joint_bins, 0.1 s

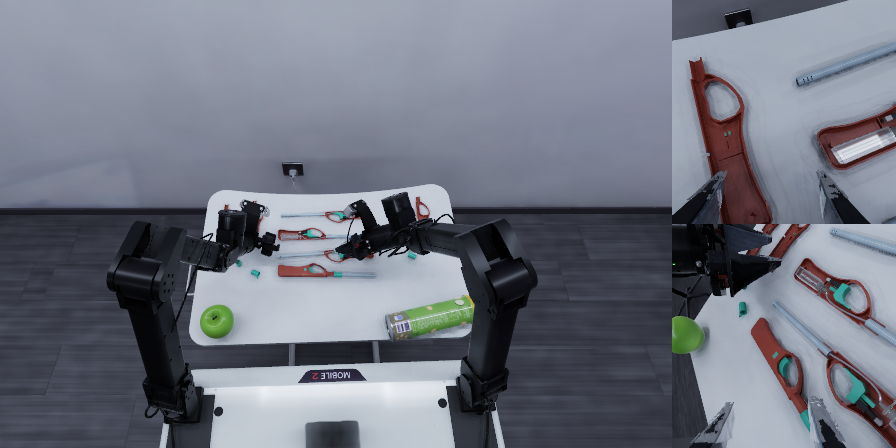R joints 22 110 56 0 -46 0, 344 -40 111, 11 82 -56, 62 -50 -60, 45. L joints -14 116 48 22 4 7, 430 183 39, 63 -24 -74, -36 -93 -1, 54. Camera -96 -13 996, 50 -1 -87, -4 -100 -1

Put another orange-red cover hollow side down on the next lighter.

128 127 124 139 127 138 132 127 129 130 128 122 122 158
